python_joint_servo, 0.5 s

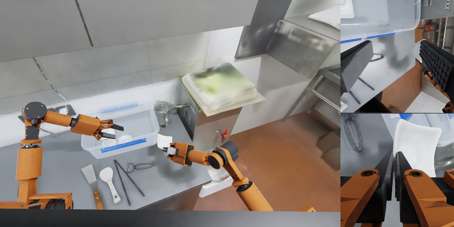R joints 120 -88 -123 -89 25 66 -51, 471 26 148, 53 52 -68, 84 -20 51, 3. L joints -108 -88 88 -109 -46 103 -33, 512 252 227, 26 -67 -69, 14 -68 72, 61. Torso joints 36. Base. Camera 53 -3 846, 69 1 -73, 1 -100 0
right.servo_j([2.095, -1.534, -2.155, -1.562, 0.441, 1.151, -0.888])
right.gripper.move(0.003)
left.servo_j([-1.880, -1.537, 1.534, -1.911, -0.800, 1.799, -0.579])
left.gripper.move(0.061)
torso.move(0.036)
base.move(0.000, 0.000, 0.000)

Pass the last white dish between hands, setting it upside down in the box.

right.servo_j([1.988, -1.444, -2.172, -1.452, 1.053, 0.661, -1.105])
right.gripper.move(0.000)
left.servo_j([-1.765, -1.541, 1.236, -1.712, -1.293, 1.754, -0.269])
left.gripper.move(0.062)
